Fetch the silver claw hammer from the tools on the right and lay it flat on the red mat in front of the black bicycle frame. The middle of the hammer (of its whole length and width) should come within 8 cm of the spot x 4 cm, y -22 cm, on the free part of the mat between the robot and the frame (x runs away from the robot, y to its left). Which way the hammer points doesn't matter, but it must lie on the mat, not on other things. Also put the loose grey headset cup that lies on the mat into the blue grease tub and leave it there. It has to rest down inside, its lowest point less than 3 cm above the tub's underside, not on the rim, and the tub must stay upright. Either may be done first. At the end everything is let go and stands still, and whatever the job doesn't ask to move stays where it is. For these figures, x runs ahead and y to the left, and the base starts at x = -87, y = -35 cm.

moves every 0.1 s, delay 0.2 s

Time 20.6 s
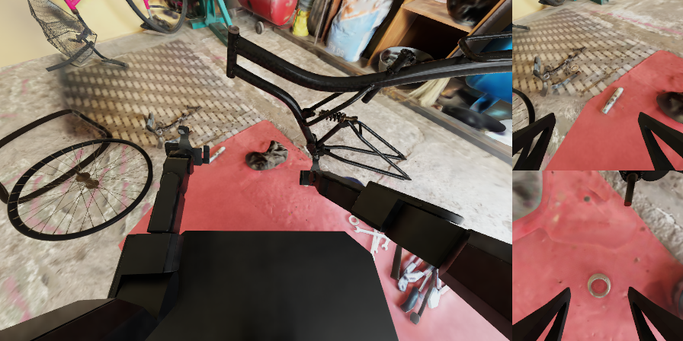C560 R564679342503590544600501492068e593585273 L438627352490551585599516502099e433605233

R505515500
R500509502
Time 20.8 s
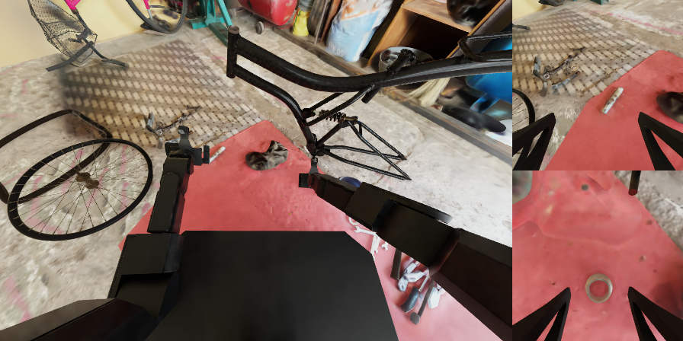C560 R565685341504590544600500492068e589587274 L438627352490551585599516502099e433605233

R498506503
R498503502
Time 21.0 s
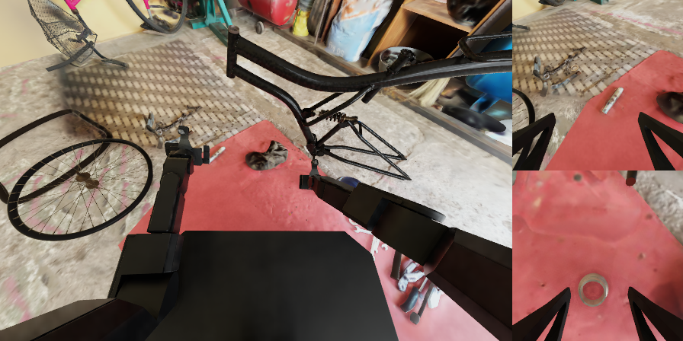C560 R566688341505590543600499492068e587588274 L438627352490551585599516502099e433605233

R499502501
R498500502
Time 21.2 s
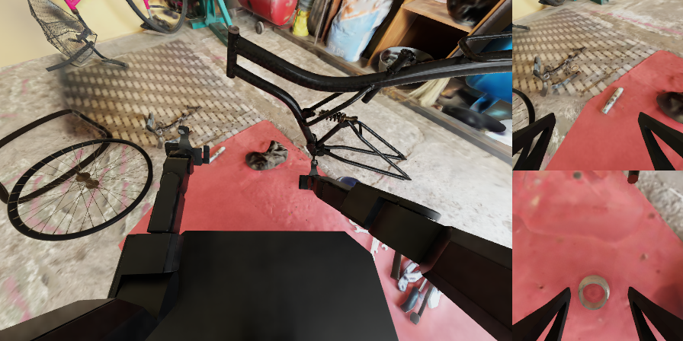C560 R566689341505590543600499491068e586588275 L438627352490551585599516502099e433605233

R498500502
R497500502
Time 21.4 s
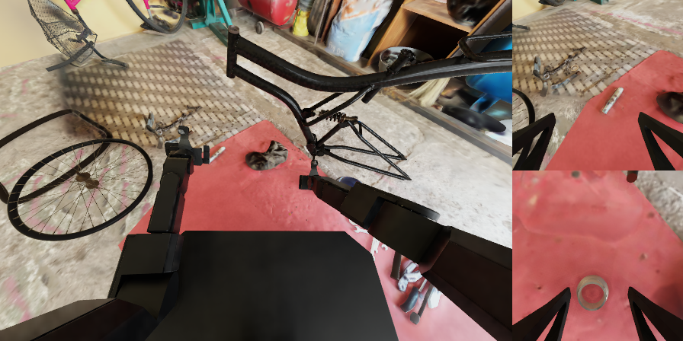C560 R566689341505590543600498491068e585588275 L438627352490551585599516502099e433605233

R497500502
R497500502
R498499502
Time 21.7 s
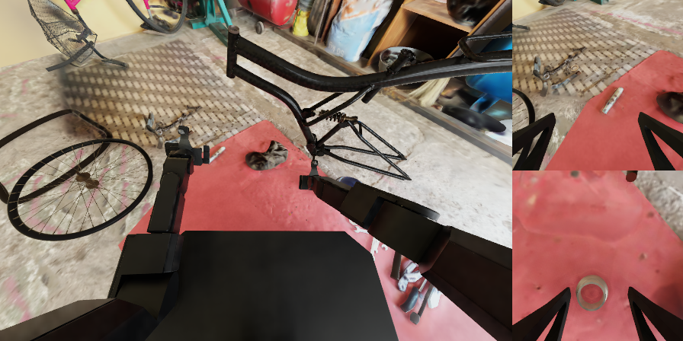C560 R566689341505590543600498491068e585588275 L438627352490551585599516502099e433605233

hold
hold
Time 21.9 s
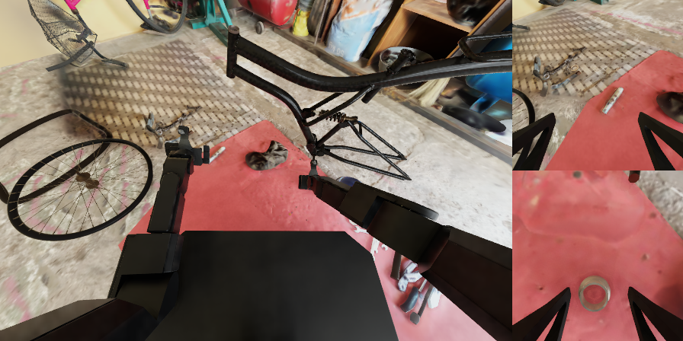C560 R566689341505590543600499491068e585588275 L438627352490551585599516502099e433605233

hold
R500500500500500500460
R500501500500500500460
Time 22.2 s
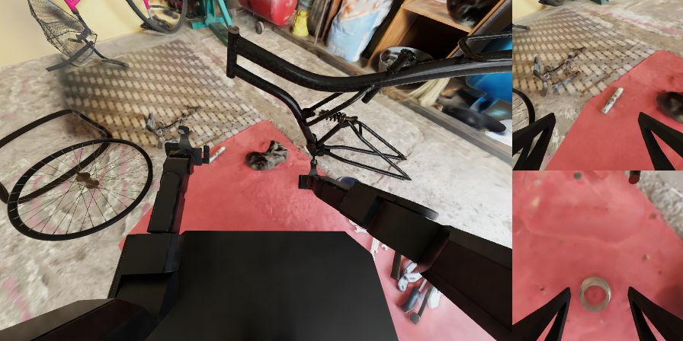C560 R566689341505590543600499491068e585588275 L438627352490551585599516502099e433605233

R500501500500500500464
R500500500500500500483
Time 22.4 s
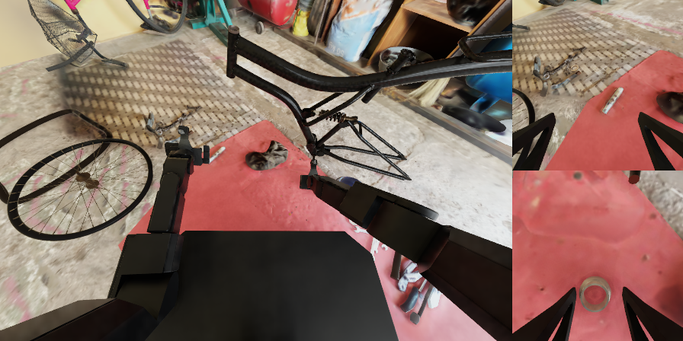C560 R566689341505590543600499491054e585588275 L438627352490551585599516502099e433605233

R500500500500500500484
R500500500500500500484
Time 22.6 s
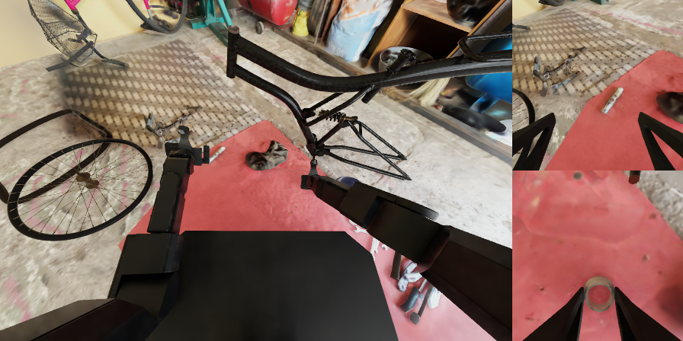C560 R566689341505590543600499491035e585588275 L438627352490551585599516502099e433605233

R501489500
R501476500
R502457499501499502490
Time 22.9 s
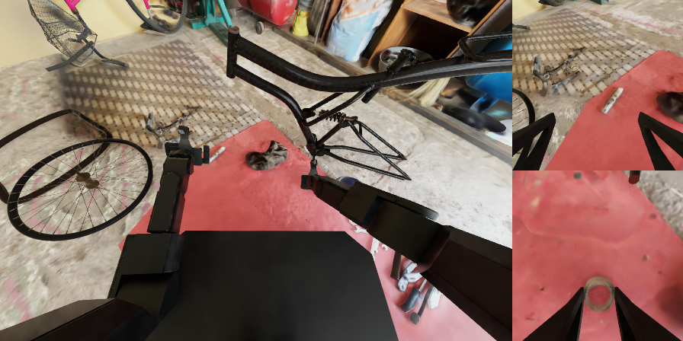C560 R566689341506590543600498490035e585588275 L438627352490551585599516502099e433605233

R515446494500501501490
R531452486499504502490
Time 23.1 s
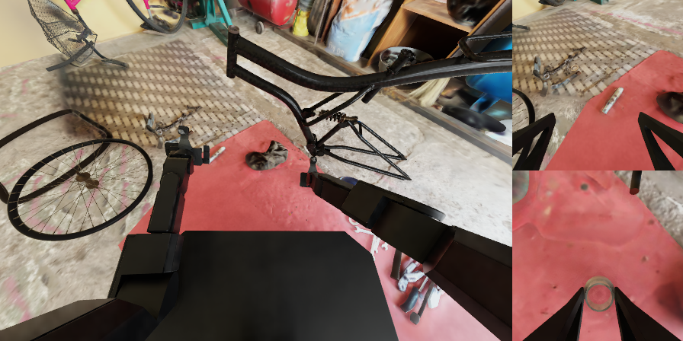C560 R564683342505590542599499489035e590586274 L438627352490551585599516502099e433605233

R538463480498506503490
R550483474496508502490
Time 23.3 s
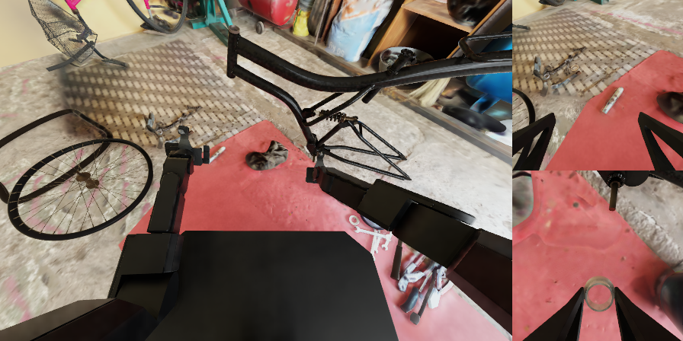C560 R570672342507591542599499486035e599583272 L438627352490551585599516502099e433605233

R559496472495509501490
R563503471494511501490
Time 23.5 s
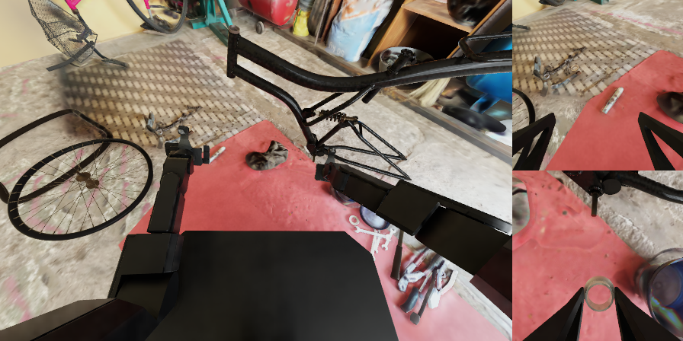C560 R578665339507591540598501481035e608579268 L438627352490551585599516502099e433605233

R565505471494511500490
R557505475495509499490
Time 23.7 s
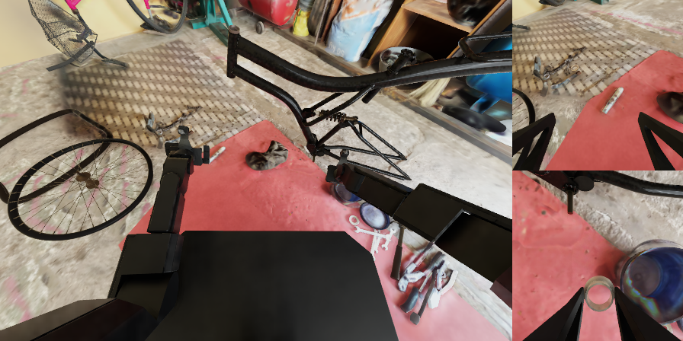C560 R588664335508593536597502474035e614576263 L438627352490551585599516502099e433605233

R549505479495508499490
R536505482496506499490
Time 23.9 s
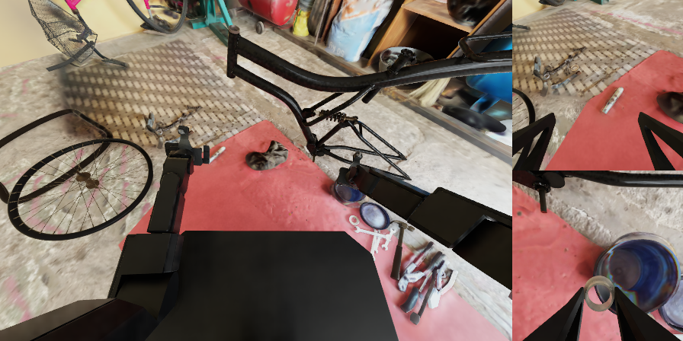C560 R596664332508594534595503469035e618575260 L438627352490551585599516502099e433605233

R529504485497505499490
R517505488498503499490
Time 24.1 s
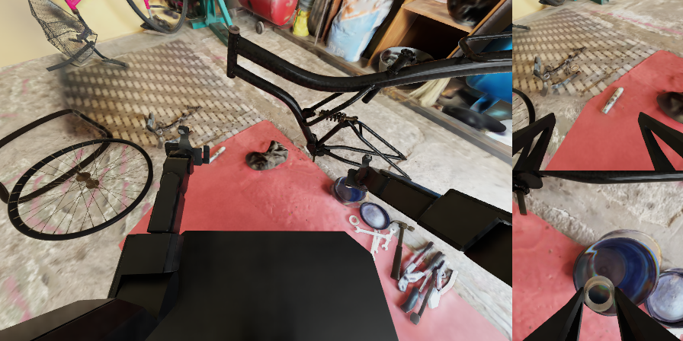C560 R606664329510595531593502463035e621572258 L438627352490551585599516502099e433605233

R511505490
R507504491
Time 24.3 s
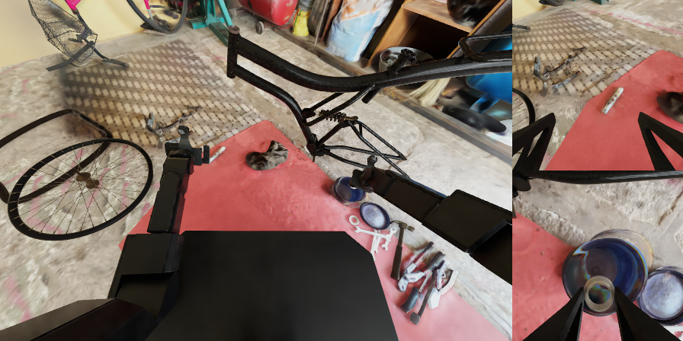C560 R610664327510595530592502461035e622572257 L438627352490551585599516502099e433605233

R506504492
R506504492
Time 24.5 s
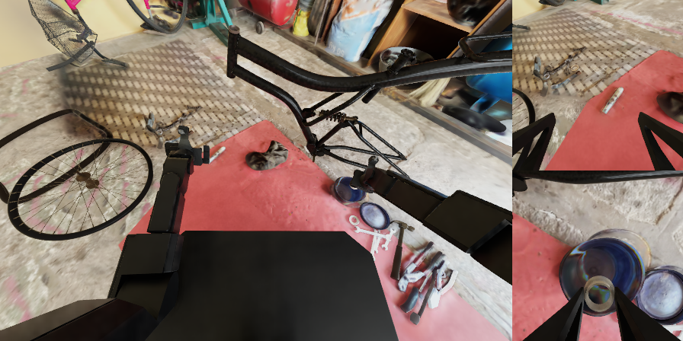C560 R610665327511595529592502460035e623572256 L438627352490551585599516502099e433605233

R506504492
R506503493
R504501497
R502500500
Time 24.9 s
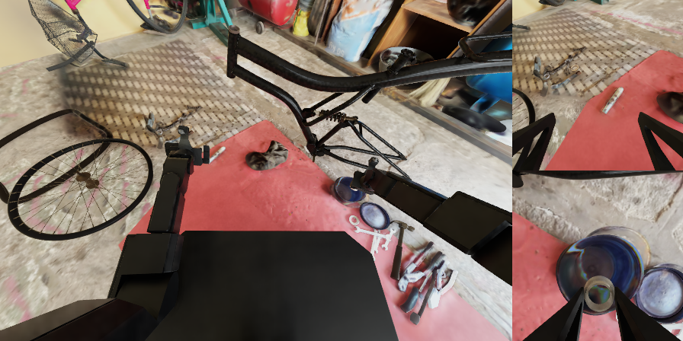C560 R610665326511595529592501460035e623572256 L438627352490551585599516502099e433605233

hold
hold
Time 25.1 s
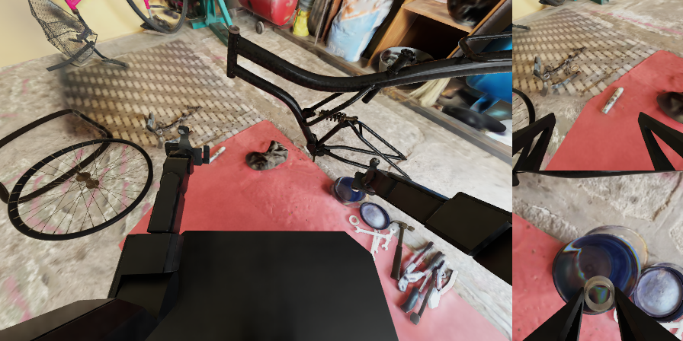C560 R611666325511595528592501460035e623572256 L438627352490551585599516502099e433605233

R496510506499498500490
R492520512499497500490
R495530512
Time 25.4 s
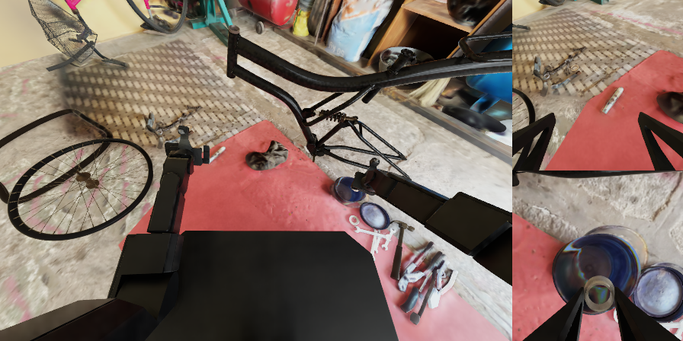C560 R611666325511595528592501460035e623572256 L438627352490551585599516502099e433605233

R485535512499498501490
R490533505
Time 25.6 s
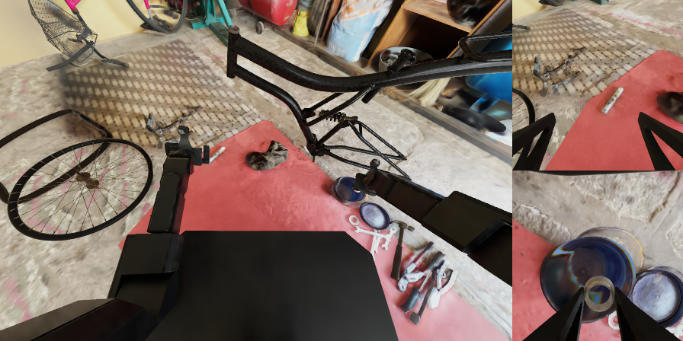C560 R614670326512595527592499461035e621573258 L438627352490551585599516502099e433605233

R500528501
R503520501
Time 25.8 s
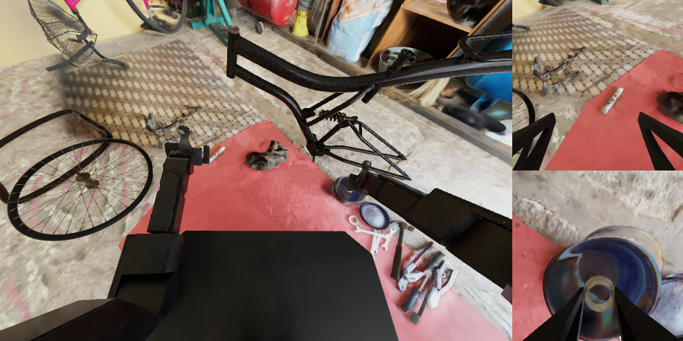C560 R611675328510596528593501463035e617576260 L438627352490551585599516502099e433605233

R499515503
R495510505
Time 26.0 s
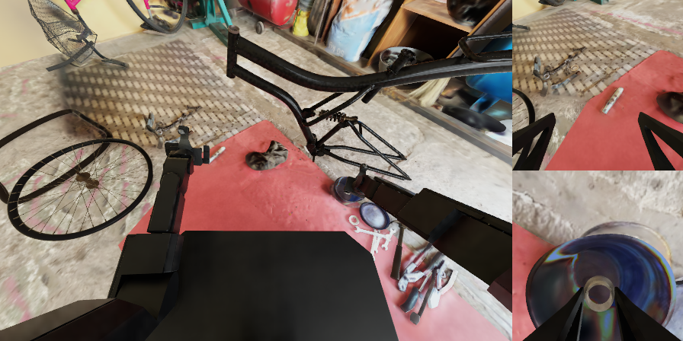C560 R611681327511596526593500462035e612579263 L438627352490551585599516502099e433605233

R494507506
R493503506
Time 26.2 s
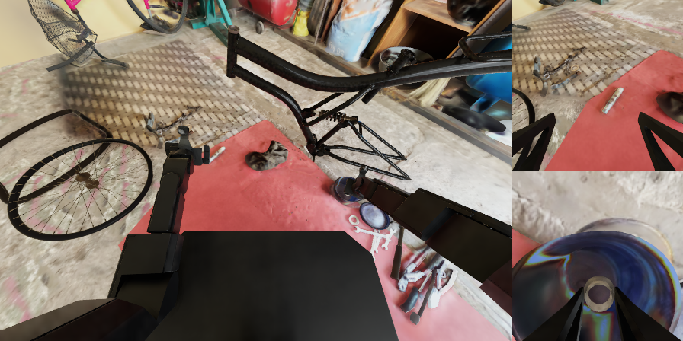C560 R612684326511596526592499462035e610580264 L438627352490551585599516502099e434605233

R494501506
R492499507
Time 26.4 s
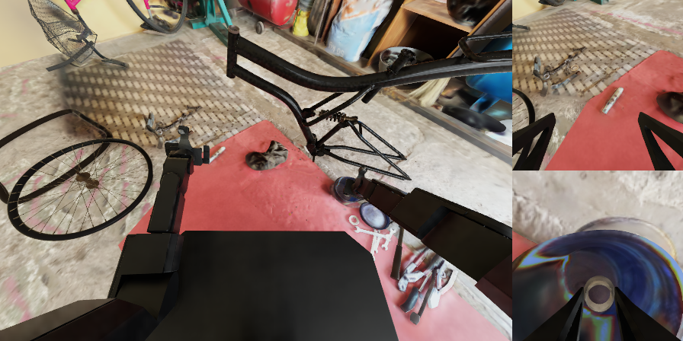C560 R613685326512596526592499461035e609580265 L438627352490551585599516502099e434605233

R492499507
R491499507
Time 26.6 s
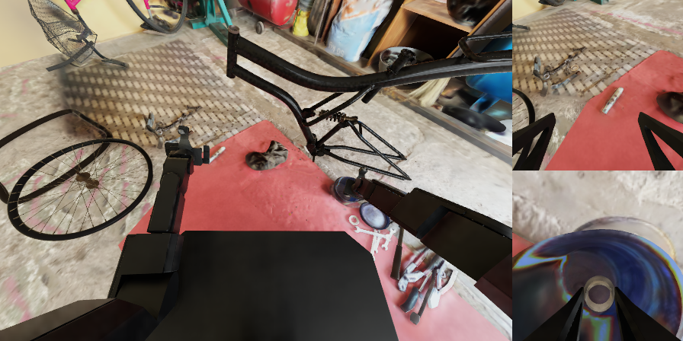C560 R613686326512596526592499461035e609580265 L438627352490551585599516502099e434605233

R491499507
R492499506
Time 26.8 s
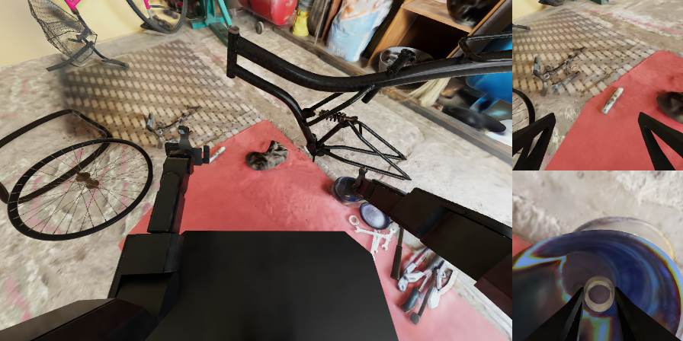C560 R613686326512596526592499461035e609580265 L438627352490551585599516502099e433605233

R495500503
R498501501
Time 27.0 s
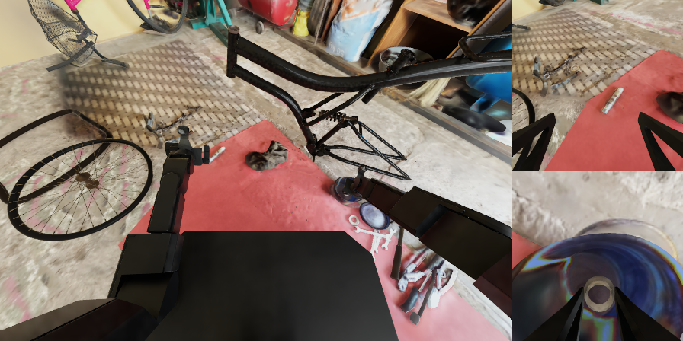C560 R612685327512596526592499462035e609580265 L438627352490551585599516502099e433605233

hold
hold
